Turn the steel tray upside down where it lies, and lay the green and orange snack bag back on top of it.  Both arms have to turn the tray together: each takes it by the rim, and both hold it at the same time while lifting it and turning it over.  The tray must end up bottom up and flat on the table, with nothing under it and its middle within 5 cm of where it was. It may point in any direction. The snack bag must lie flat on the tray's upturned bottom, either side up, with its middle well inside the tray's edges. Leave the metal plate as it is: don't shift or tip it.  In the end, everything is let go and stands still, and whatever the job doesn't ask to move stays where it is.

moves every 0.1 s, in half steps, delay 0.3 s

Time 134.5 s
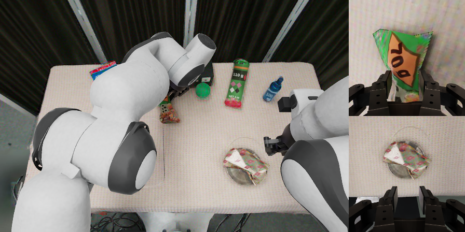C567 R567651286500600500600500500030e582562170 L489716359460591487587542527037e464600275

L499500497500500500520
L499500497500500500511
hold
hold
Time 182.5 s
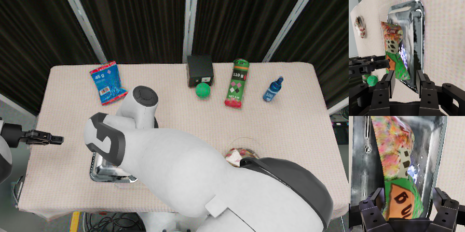C567 R444708314458591495410458491065e522581242 L399694306583556506444583505030e417575254

R506502496
R506502496
R505502498
R506502496
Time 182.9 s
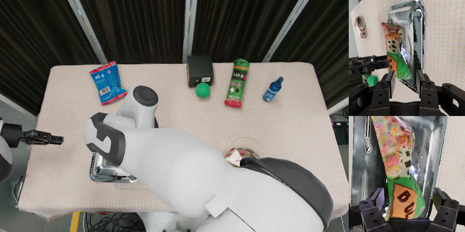C567 R444708314458591495410458491065e522581242 L399694306583556506444583505030e417575254

R503502497
R503502497
R503502497
R513482499
R522464500
R534438501
R542420498
R543408496498498499520
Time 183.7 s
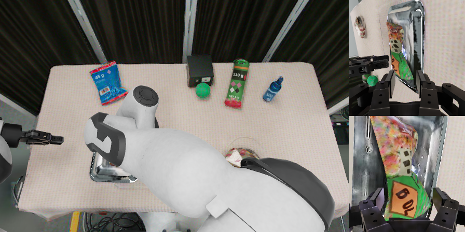C567 R445708314458591496410458491065e522581242 L399694306583556506444583505030e417575254

R542402492498498499520
R534396490498498499518
R528390490497498497509
R520400489
